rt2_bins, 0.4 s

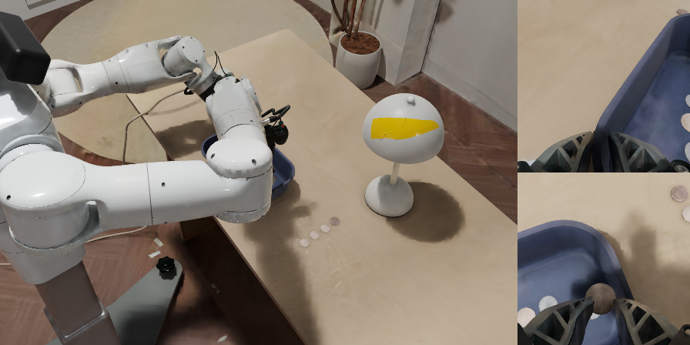R 493 -62 80, 29 -11 -95, -34 -94 0, 23. L 560 130 47, 38 -60 -71, -83 -56 4, 11. Camera -43 -792 1086, 38 55 -74, 82 -57 0

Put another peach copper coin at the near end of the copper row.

0 115 84 135 127 129 144 206 128 128 128 128 128 128 245
